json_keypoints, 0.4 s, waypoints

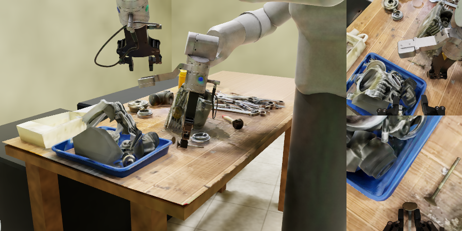R 321 136 18, 7 27 -96, 48 -85 -21, 16. L 360 272 242, 31 -59 -74, -88 -47 1, 36. Camera -85 950 373, 45 -84 -30, -88 -47 0
{"right": {"points": [313.1, 103.1, 133.6, 312.5, 151.3, 22.2, 329.9, 120.1, 14.6]}, "left": {"points": [323.3, 343.6, 331.4, 335.6, 259.2, 242.4, 385.1, 285.3, 242.1]}}

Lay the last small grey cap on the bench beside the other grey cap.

{"right": {"points": [372.1, 103.2, 203.5, 367.8, 166.7, 92.5, 405.0, 87.2, 80.9]}, "left": {"points": [323.1, 343.4, 331.2, 335.4, 259.2, 242.2, 384.8, 285.1, 241.9]}}
